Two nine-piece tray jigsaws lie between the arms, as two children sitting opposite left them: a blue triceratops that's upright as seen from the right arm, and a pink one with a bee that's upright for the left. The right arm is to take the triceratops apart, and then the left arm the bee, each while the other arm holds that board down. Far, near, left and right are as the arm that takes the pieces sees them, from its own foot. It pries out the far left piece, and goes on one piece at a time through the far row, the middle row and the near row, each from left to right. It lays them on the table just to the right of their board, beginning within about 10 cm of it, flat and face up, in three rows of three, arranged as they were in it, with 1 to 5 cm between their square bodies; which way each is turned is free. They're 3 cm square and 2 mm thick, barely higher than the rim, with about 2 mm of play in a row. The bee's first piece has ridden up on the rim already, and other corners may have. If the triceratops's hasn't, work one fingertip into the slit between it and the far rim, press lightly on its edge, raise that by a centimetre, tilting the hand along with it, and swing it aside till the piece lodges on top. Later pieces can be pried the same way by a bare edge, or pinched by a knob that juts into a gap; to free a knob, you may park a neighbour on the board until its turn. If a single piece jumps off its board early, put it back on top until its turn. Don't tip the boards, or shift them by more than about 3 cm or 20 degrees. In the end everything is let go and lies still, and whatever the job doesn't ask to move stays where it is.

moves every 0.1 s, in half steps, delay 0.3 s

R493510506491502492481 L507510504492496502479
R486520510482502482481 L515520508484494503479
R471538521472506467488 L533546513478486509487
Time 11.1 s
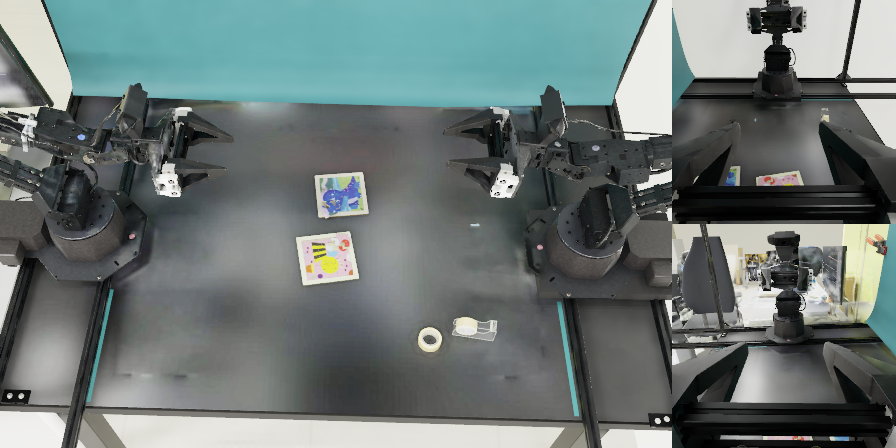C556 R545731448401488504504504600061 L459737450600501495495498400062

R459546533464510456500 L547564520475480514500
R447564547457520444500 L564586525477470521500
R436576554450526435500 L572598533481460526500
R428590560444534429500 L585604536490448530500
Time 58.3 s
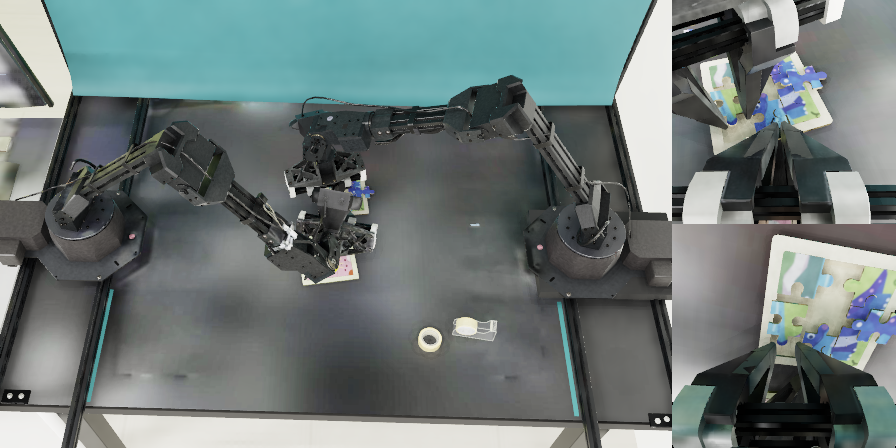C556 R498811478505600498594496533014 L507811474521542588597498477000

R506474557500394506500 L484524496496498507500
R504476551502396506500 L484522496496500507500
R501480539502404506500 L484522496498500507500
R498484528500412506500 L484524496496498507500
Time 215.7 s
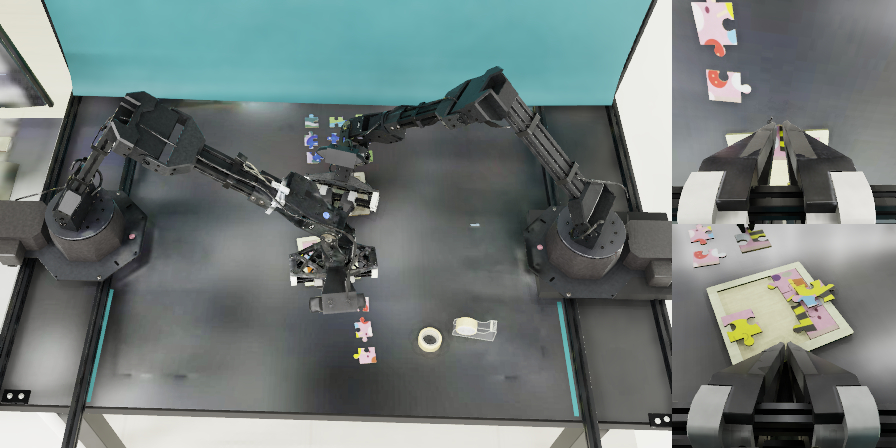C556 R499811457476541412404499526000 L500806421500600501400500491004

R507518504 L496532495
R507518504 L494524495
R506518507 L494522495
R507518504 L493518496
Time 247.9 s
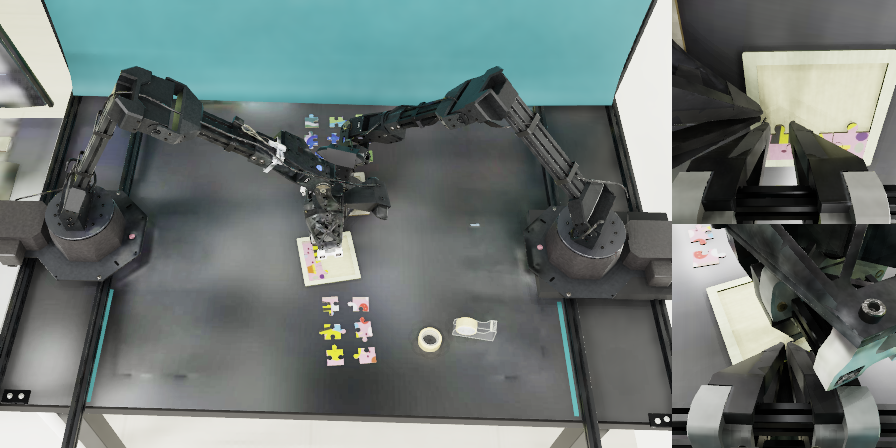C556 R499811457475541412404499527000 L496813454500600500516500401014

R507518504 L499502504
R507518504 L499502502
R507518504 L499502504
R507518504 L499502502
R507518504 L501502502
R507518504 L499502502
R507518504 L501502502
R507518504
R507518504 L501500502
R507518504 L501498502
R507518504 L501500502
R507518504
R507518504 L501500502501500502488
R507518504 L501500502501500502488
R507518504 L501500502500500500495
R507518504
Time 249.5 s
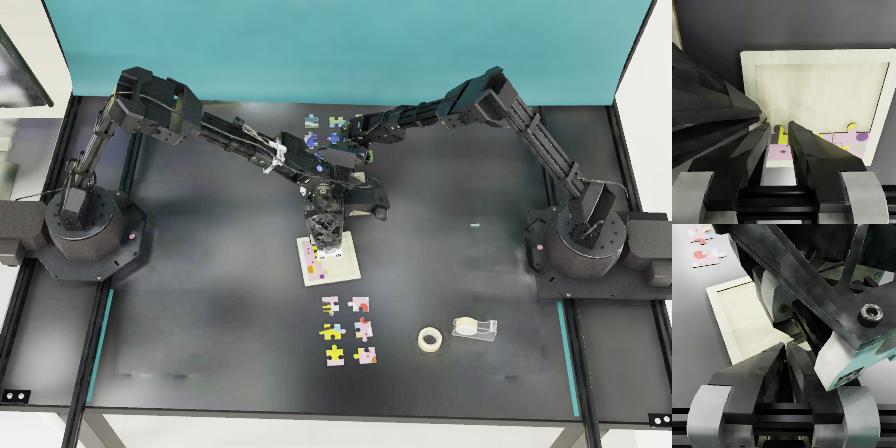C556 R499811457475541412404499527000 L496813454500600500516500401012

R507518504
R507518504
R507518504 L502496499
R507518504 L504492499
R507518504 L504490499501500498497
R507518504 L506486500
R507518504 L506480500500500494497
R507518504 L508474500500500494497
R507518504 L508474500500500494497
R507518504 L508476500500500494497
R507518504 L508476500500500494497
R507518504 L508476500500500494497
R507518504 L508476500500500494497
R507518504 L508476500500500494497
R507518504 L506478500
R507518504 L503486495
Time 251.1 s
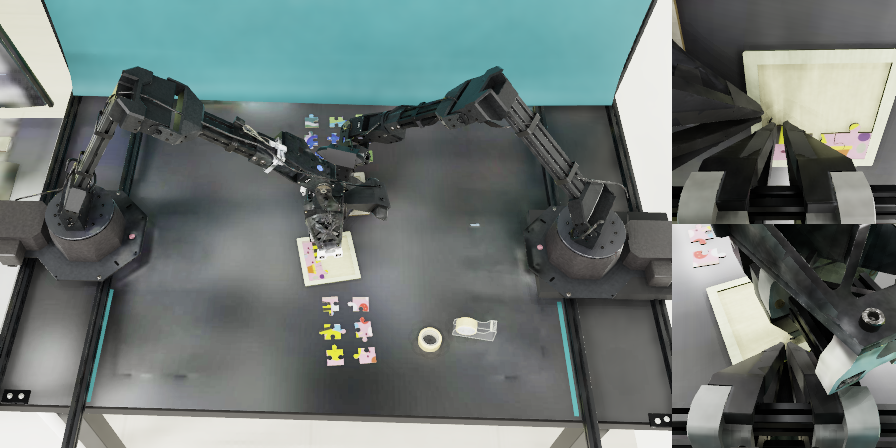C556 R499811457475541412404499527000 L496813454499600500516501401004

R507518504 L501494489
R507518504 L501498489
R507518504 L499500490
R507518504 L500500492
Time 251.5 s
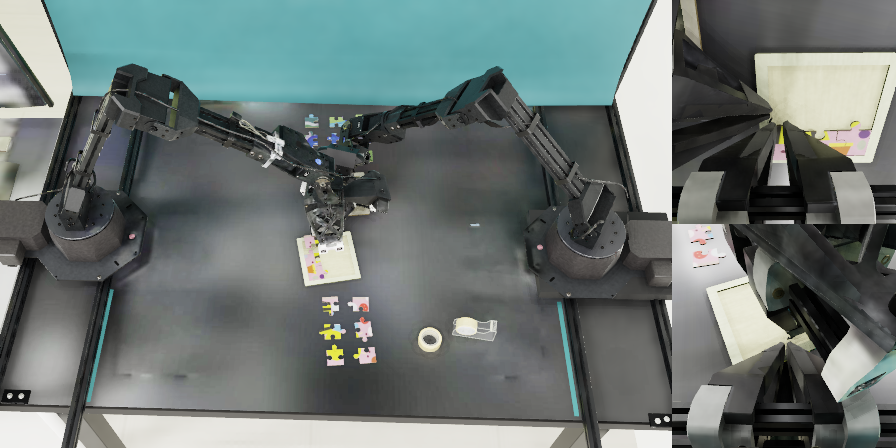C556 R499811457475541412404499527000 L497810455502600501517501401004

R507518504 L500500492
R507518504 L501500496
R507518504
R507518504
R507518504
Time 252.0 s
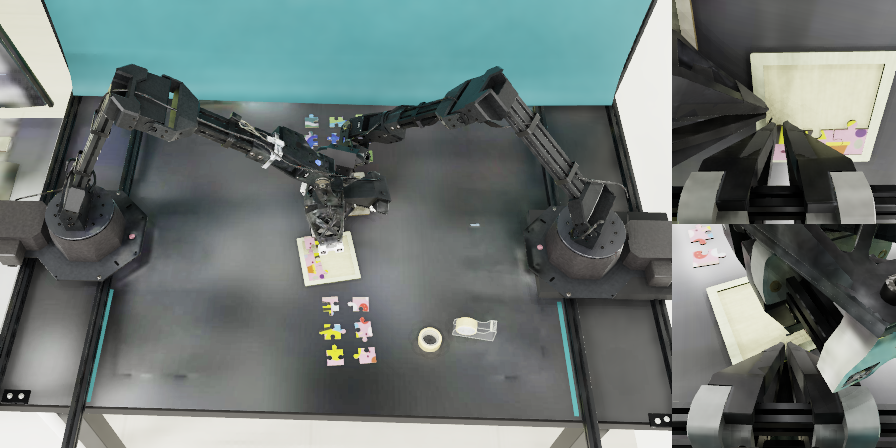C556 R499811457475541412404499527000 L497810455502600501517501401004

R507518504 L496480464501504504497
R507518504 L490460430500508506497
R507518504 L486466373499512504497
R507518504 L486482337500514500497
R507518504 L487512348499514498497
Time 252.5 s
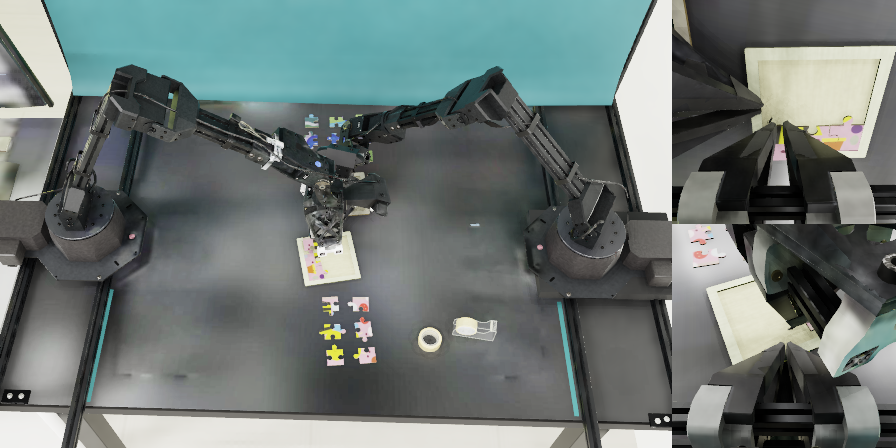C556 R499811457475541412404499527000 L496809452500600501516501401004

R507518504 L489530374499512498497
R507518504 L492542438
R507518504 L494546481
R507518504 L497540503
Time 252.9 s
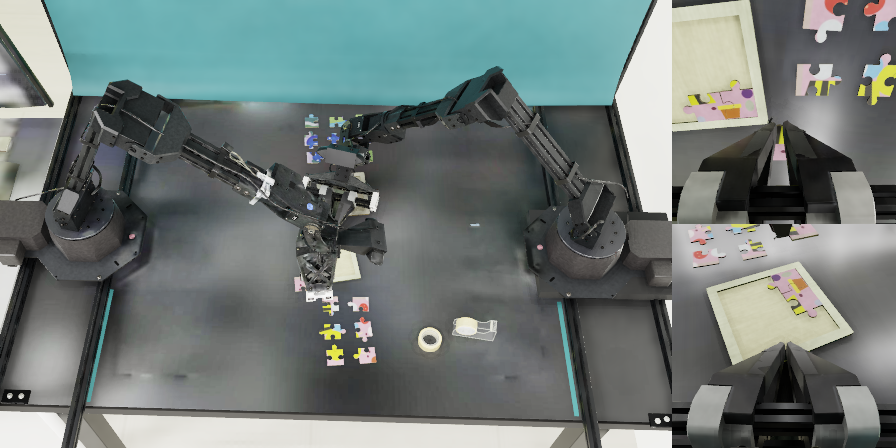C556 R499811457475541412404499527000 L493806428499600501508501400004

R507518504 L494538508
R507518504 L493532510504498505497
R507518504 L492528509504498505497
R507518504 L494524508502498506497
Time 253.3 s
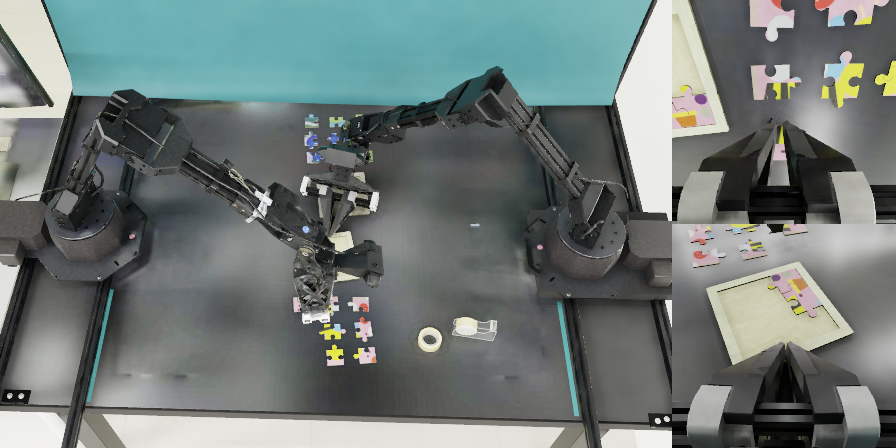C556 R499811457475541412404499527000 L493810420502600500505500400004

R507518504 L494522508
R507518504 L494522508
R507518504 L494520508
R507518504 L494518508
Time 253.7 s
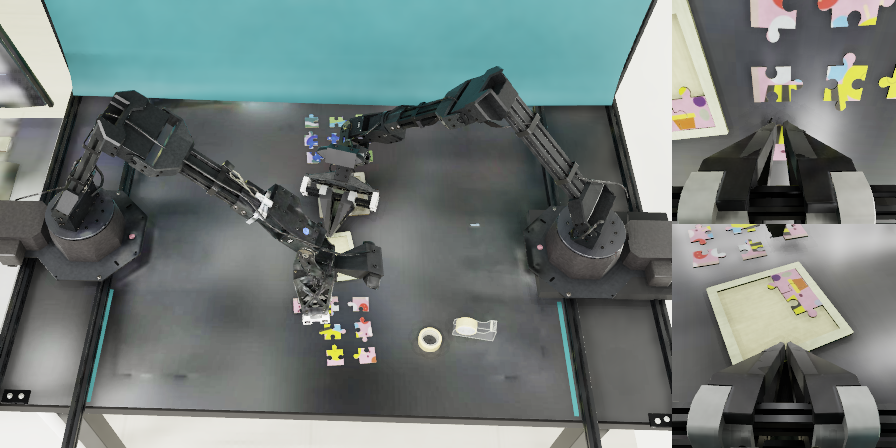C556 R499811457475541412404499527000 L493811420502600500506500400004

R507518504 L498510507
R507518504 L500506506
R507518504 L501502504
R507518504
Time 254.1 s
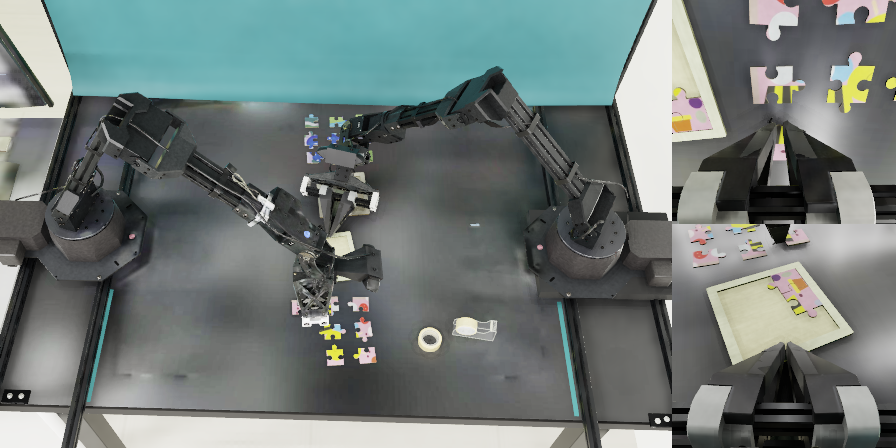C556 R499811457475541412404499527000 L492813420500600501506501400004

R507518504
R507518504
R507518504
R507518504 L500500500500500500514
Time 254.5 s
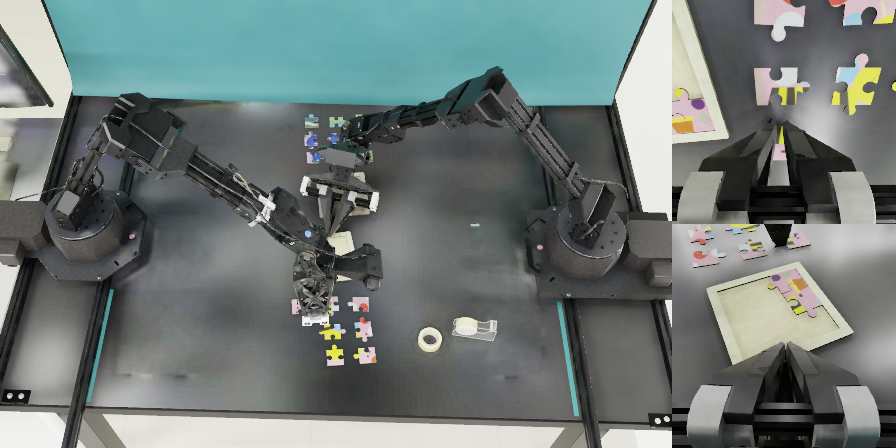C556 R499811457475541412404499527000 L492813421499600501506501400004

R507518504 L500500500500500500510
R507518504 L500500500502500499507
R507518504
R507518504
R507518504
R507518504 L503486497499500496500
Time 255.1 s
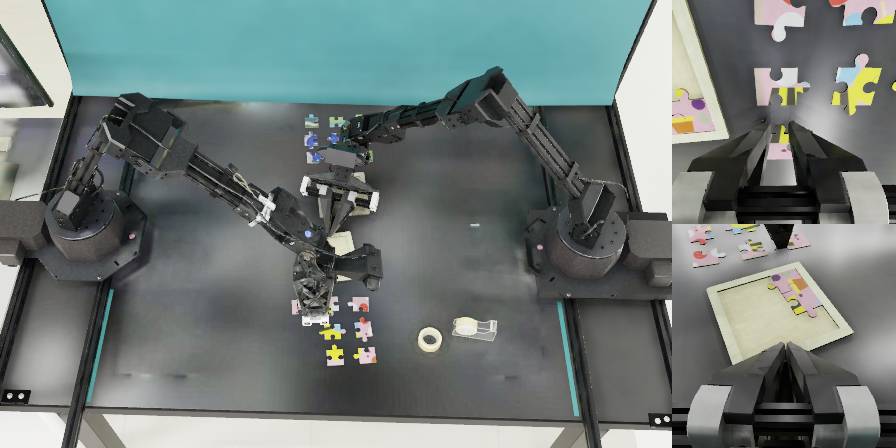C556 R499811457475541412404499527000 L492813421499600501506501400013

R507518504 L507474496498500494500
R507518504 L506458513499536498500
R507518504 L506444529500572500500
R507518504 L507444567500600500500
R507518504 L510450593497610497500
R507518504 L509466610496614495500
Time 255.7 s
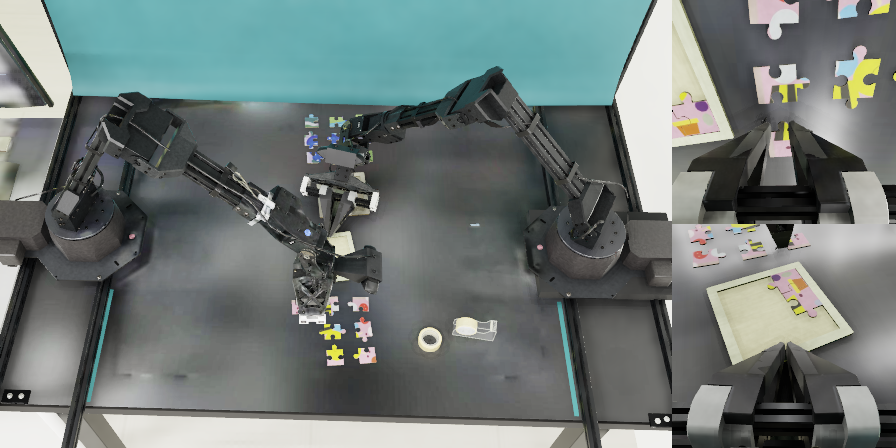C556 R499811457475541412404499527000 L491812422498600502492501400013

R507518504 L504480613497616497500
R507518504 L499494592499608496500
R507518504 L499498567499598496500
R507518504 L496506537499558496500
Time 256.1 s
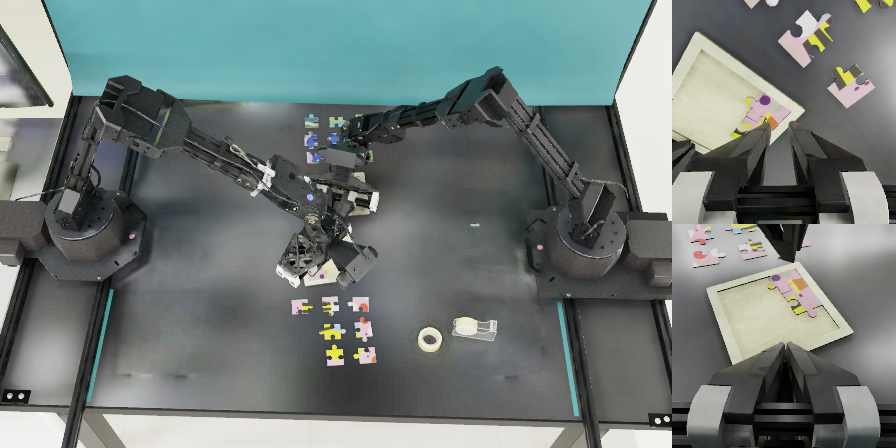C556 R499811457475541412404499527000 L492807437498600501428499431013

R507518504 L493512521499524496500
R507518504 L495506510499504496500
R507518504 L497498505
R507518504 L499494502
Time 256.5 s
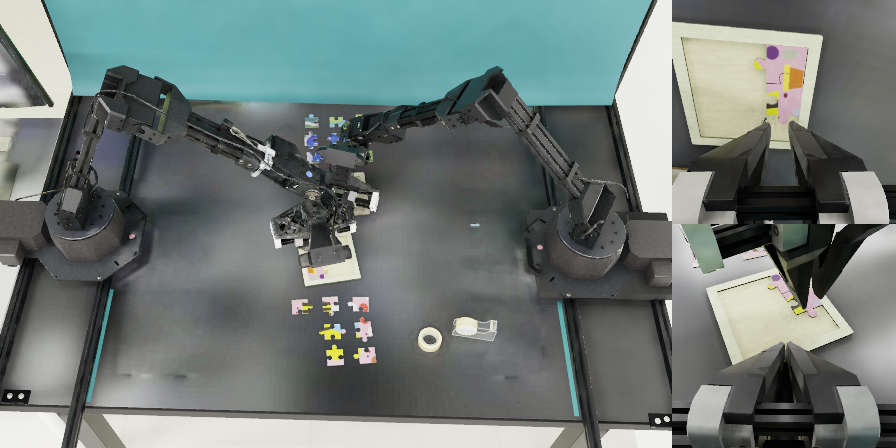C556 R499811457475541412404499527000 L491809448498600501403498475013

R507518504 L501492502
R507518504 L500492500
R507518504 L502490499
R507518504 L502490499
